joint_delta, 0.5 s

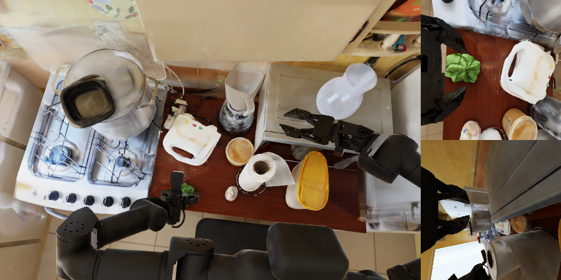R joints -111 -60 110 -116 92 -16 -14, 494 -15 373, 33 82 -46, -93 37 0, 37. L joints -20 98 -73 -138 99 5 42, 241 337 43, 37 1 -93, 2 -100 0, 95. Camera 123 197 1244, 29 4 -96, 12 -99 0

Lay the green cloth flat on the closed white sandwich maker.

R500500500500500500500499 L522501475524436489455500
